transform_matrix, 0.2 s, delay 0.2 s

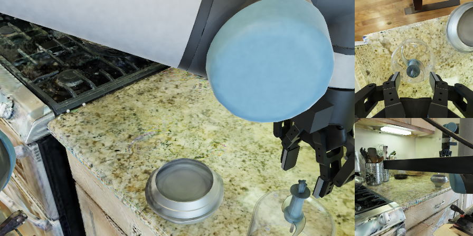R 449 -269 193, 0 0 -100, 17 98 0, 50. Camera 86 -433 552, 52 61 -60, 76 -64 0
matrix: -0.985 0.174 -0.003 0.449 0.174 0.985 0.004 -0.269 0.003 0.003 -1.000 0.193; gripper: 0.050

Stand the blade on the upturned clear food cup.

matrix: -0.985 0.174 0.002 0.449 0.174 0.985 -0.001 -0.256 -0.002 -0.001 -1.000 0.255
